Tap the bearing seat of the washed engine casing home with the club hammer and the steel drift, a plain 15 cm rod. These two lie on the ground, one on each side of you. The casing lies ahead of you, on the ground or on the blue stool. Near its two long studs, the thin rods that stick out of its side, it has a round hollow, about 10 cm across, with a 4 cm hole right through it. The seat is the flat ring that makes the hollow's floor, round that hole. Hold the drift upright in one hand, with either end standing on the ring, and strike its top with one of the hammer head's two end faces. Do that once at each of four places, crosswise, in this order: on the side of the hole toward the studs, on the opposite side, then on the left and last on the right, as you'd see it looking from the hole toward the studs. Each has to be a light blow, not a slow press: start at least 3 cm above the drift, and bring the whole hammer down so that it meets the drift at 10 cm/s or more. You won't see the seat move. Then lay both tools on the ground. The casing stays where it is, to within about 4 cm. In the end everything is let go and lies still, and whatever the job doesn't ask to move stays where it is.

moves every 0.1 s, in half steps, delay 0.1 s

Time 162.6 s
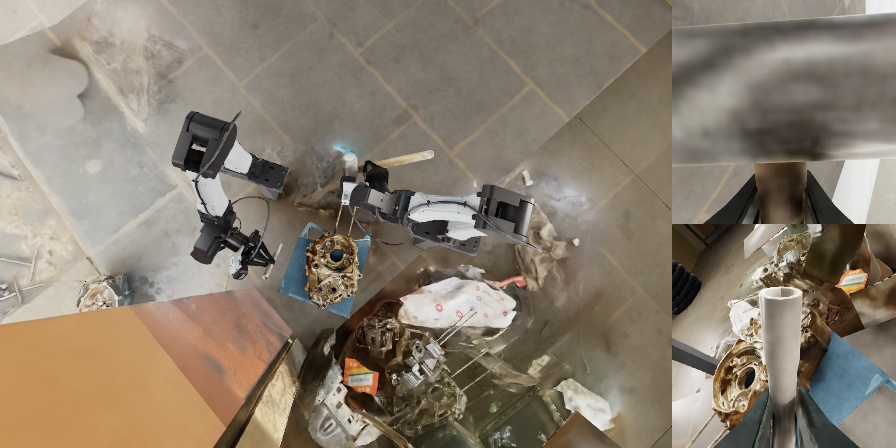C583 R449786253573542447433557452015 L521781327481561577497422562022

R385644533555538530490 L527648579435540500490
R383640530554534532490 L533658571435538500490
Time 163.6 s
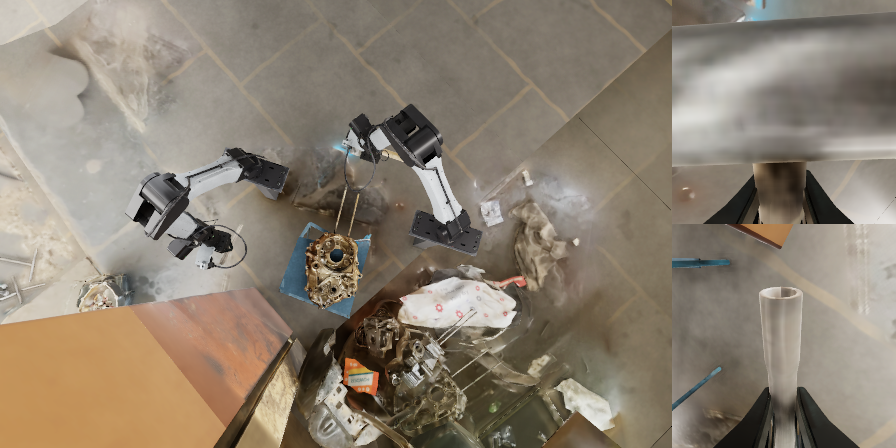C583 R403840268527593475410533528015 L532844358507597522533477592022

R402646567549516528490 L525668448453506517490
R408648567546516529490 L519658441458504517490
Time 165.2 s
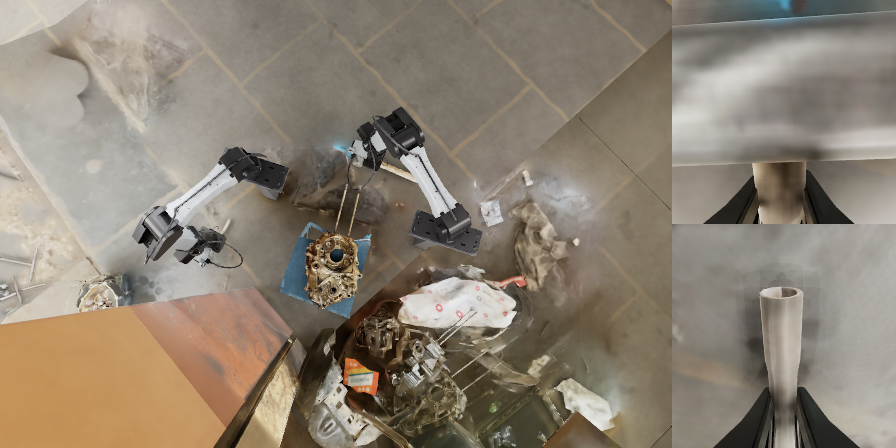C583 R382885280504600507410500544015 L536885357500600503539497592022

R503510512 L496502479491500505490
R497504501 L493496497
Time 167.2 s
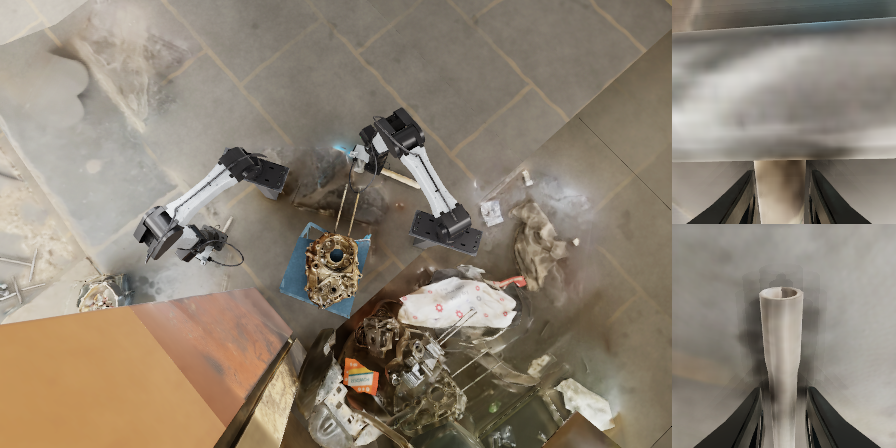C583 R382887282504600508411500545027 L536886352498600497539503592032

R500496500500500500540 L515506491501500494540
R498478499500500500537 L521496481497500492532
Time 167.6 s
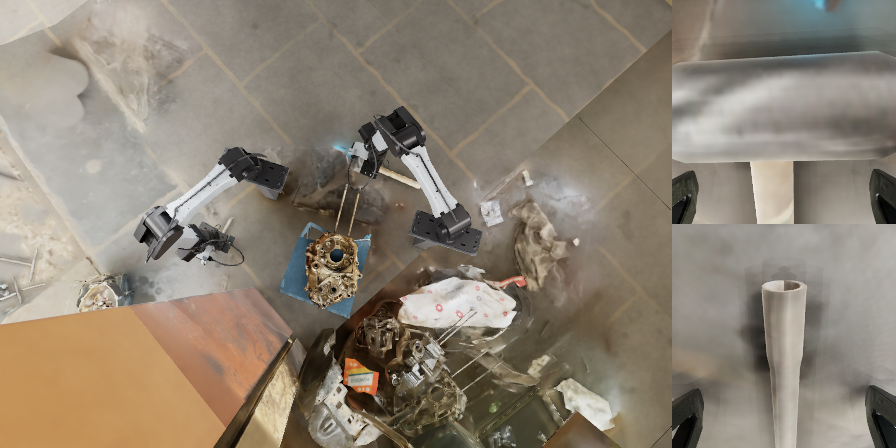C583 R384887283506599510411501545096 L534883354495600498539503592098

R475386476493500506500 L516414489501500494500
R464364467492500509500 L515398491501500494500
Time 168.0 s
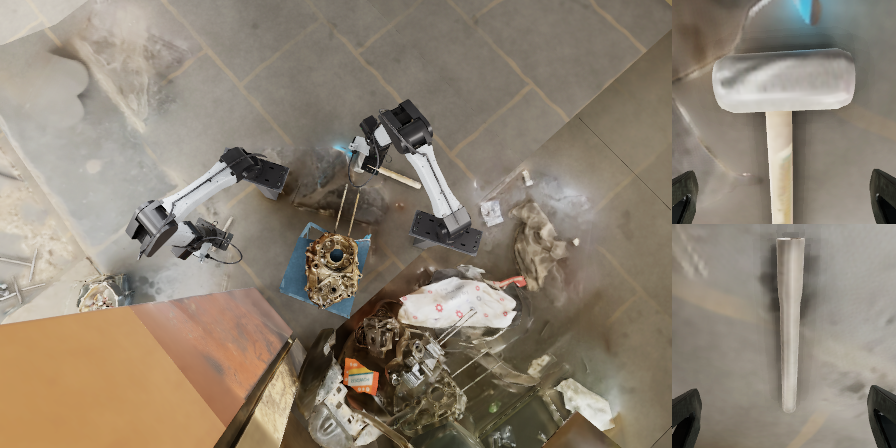C583 R385874284507599510411501545098 L534868355495600499539503592098

R481410483496500505500 L521444483497500492500
R485444485496500505500 L522480479498500490500
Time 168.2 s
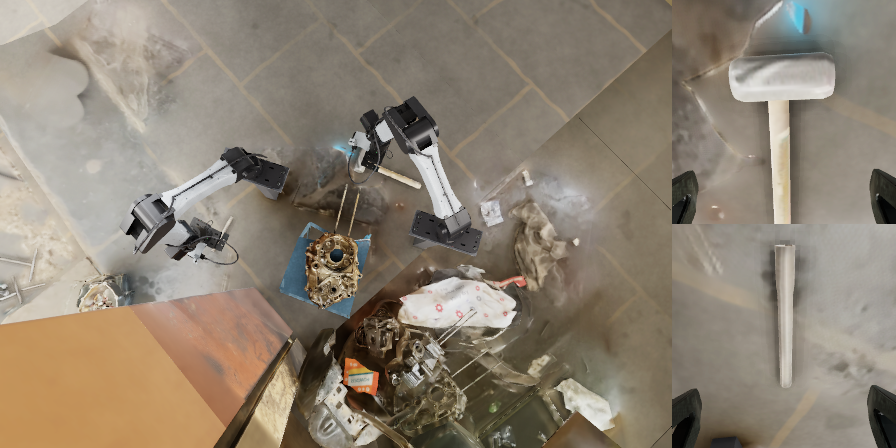C583 R383863283506599510411501545098 L533857356494600500539502592098

R486466487496500505500 L524504475496500489500
R486478487496500505500 L525518478496500489500
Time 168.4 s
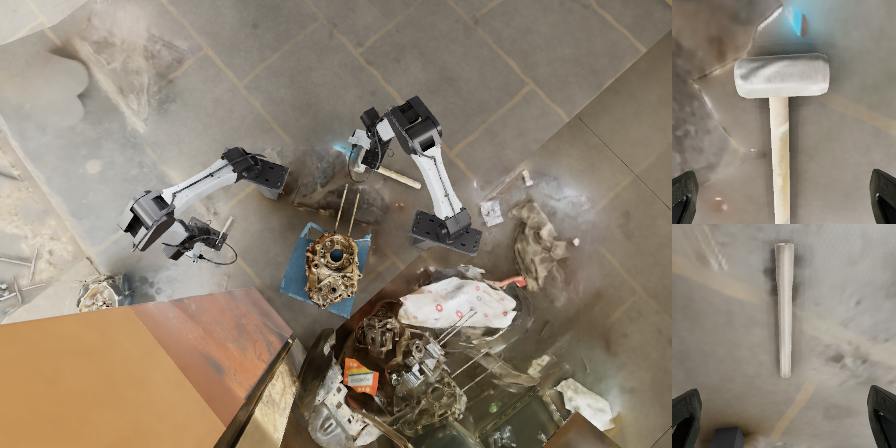C583 R383860283506599510411501545098 L533854356494600500539502592098

R487480486496500505500 L525520478496500489500
R485480485496500505500 L525518478496500489500
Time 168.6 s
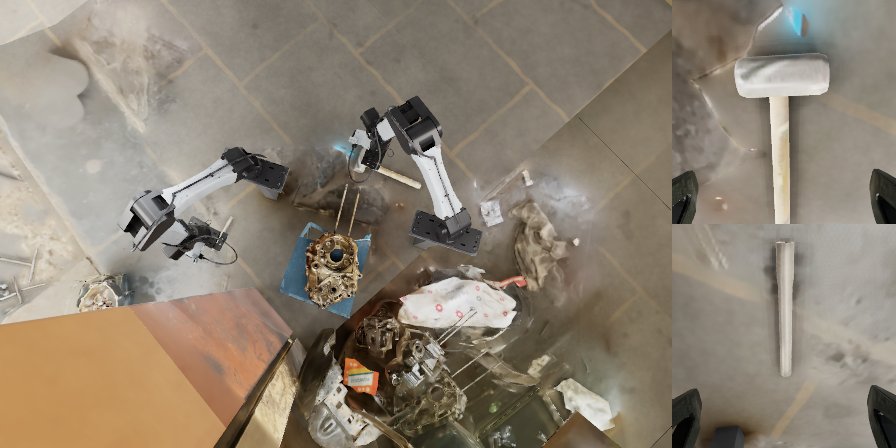C583 R384860283506599510411501545098 L533854356494600500539502592098

R483480484496500505500 L525518478496500489500
R486484487496500505500 L522518483498500490500
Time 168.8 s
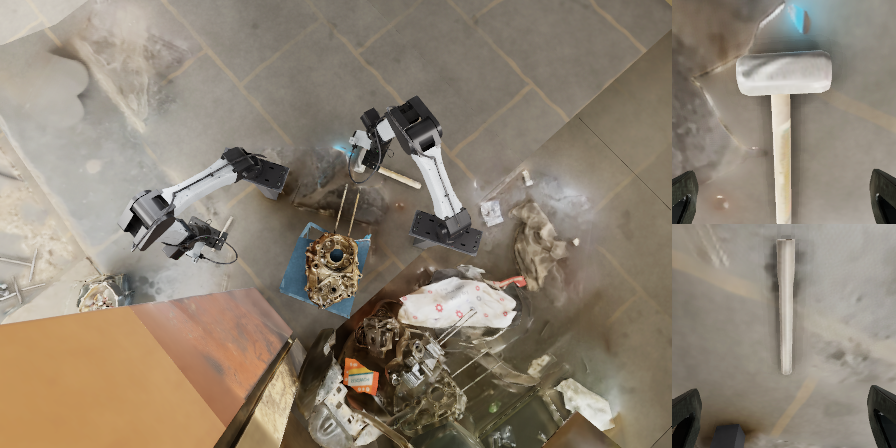C583 R384859283506599510411501545098 L534854355494600499539503592098

R491490492 L518516488497500492500
R497496497 L516514489499500493500
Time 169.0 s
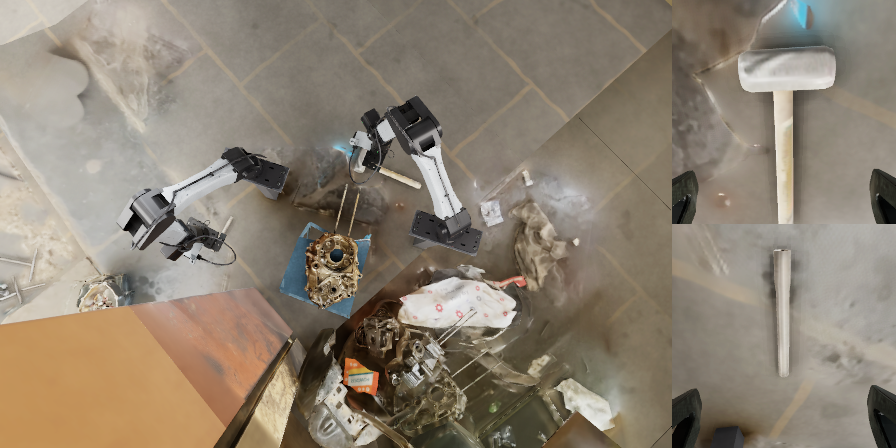C583 R382858282505600509411500545098 L534854354495600499539503592098

L513514490
L511514490
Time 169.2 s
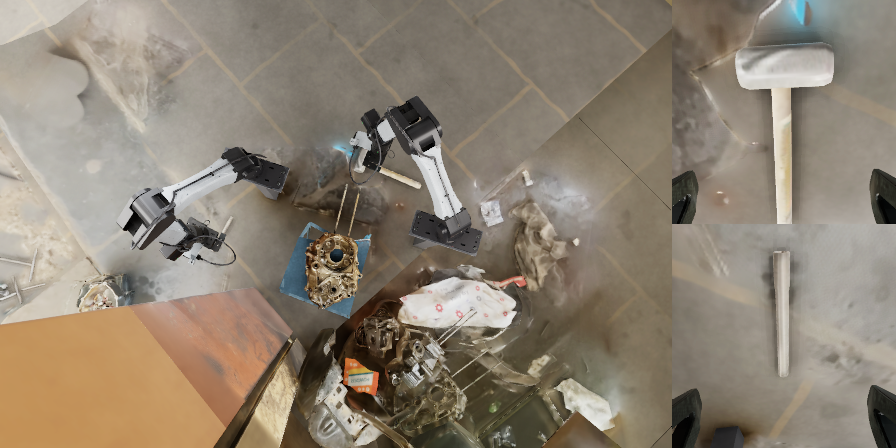C583 R382857282504600509411500545098 L535854354496600499539502592098

L507512490
L504510491
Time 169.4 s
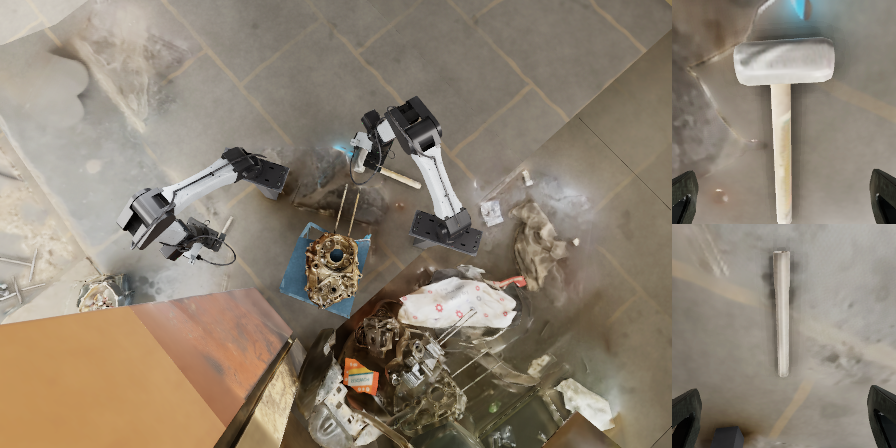C583 R382857282504600509411500545098 L536855354498600499539502592098

L502506494
hold
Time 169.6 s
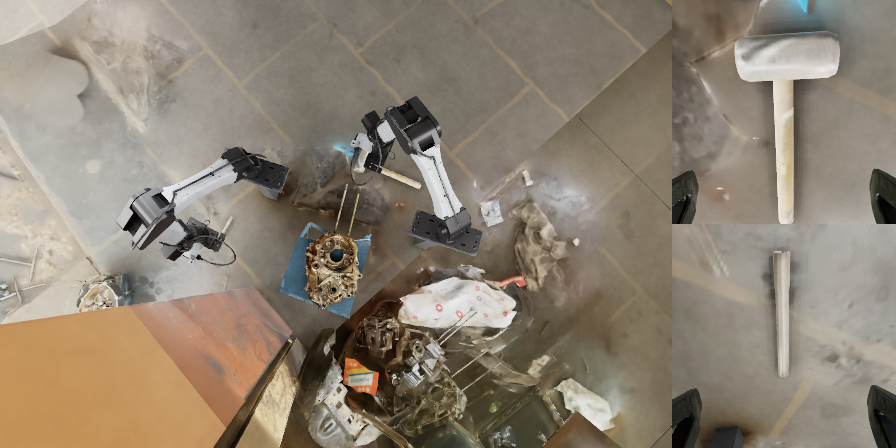C583 R382857282504600509411500545098 L536855353498600498539502592098

hold
hold
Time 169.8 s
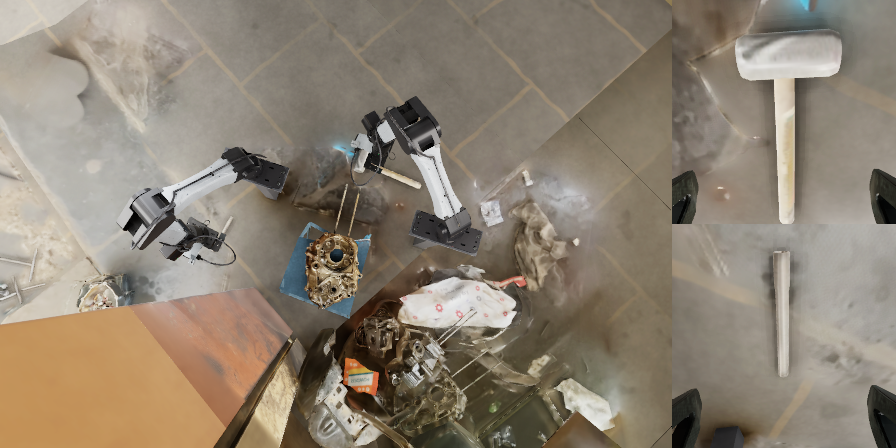C583 R382857282504600509411500545098 L536856353498600498539502592098

hold
hold
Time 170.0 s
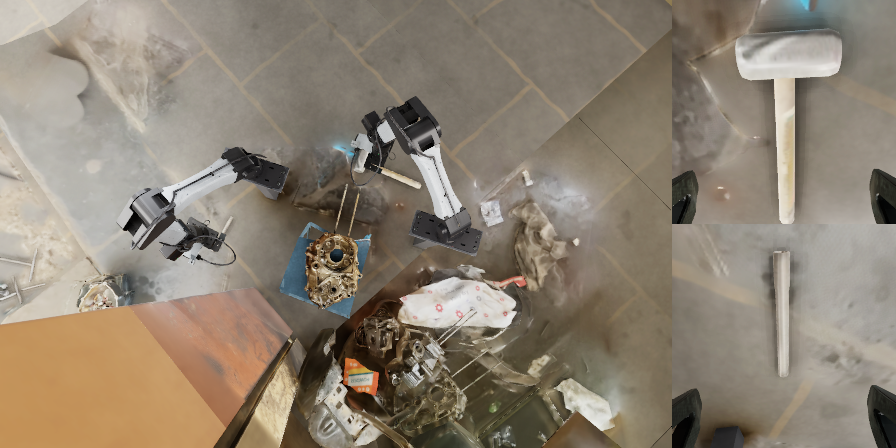C583 R382857282504600509411500545098 L536856353498600498539503592098

hold
hold
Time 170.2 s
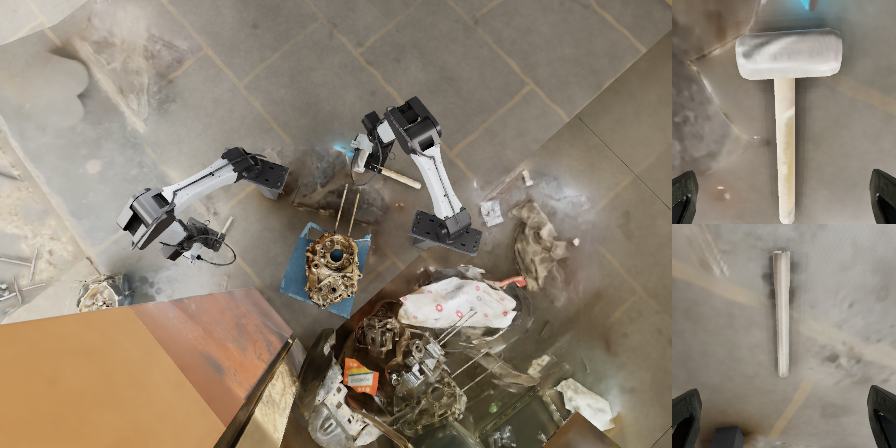C583 R382857282504600509411500545098 L536856352498600498539503592098

hold
hold
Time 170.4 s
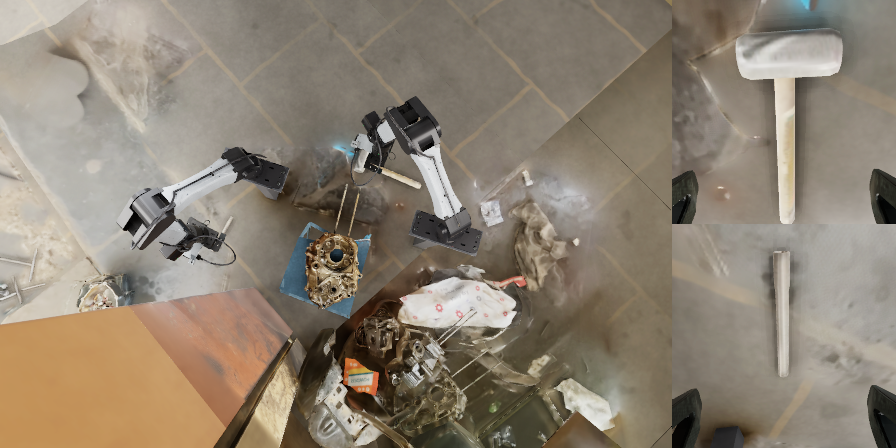C583 R382857282504600509411500545098 L536856352498600498539503592098

hold
hold
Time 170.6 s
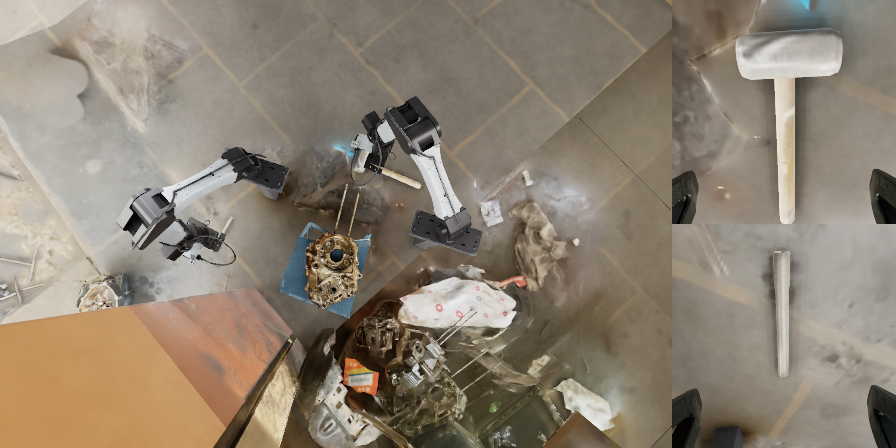C583 R382857282504600509411500545098 L536856352498600498539503592098

hold
hold
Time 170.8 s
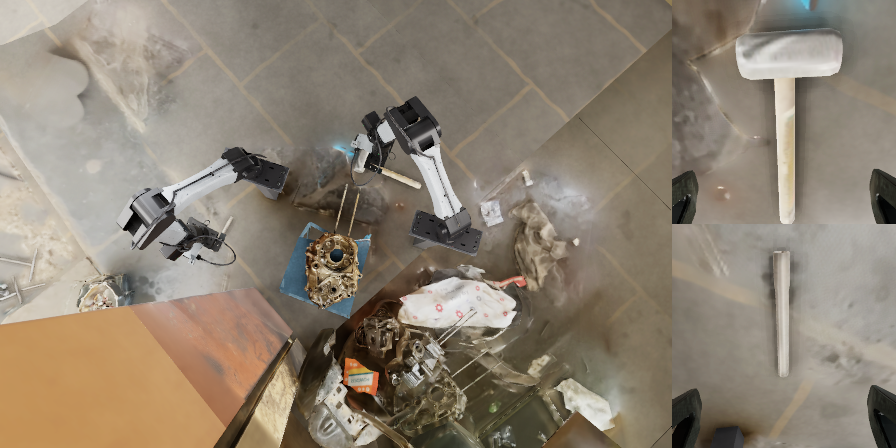C583 R382857282504600509411500545098 L536856352498600498539503592098

done
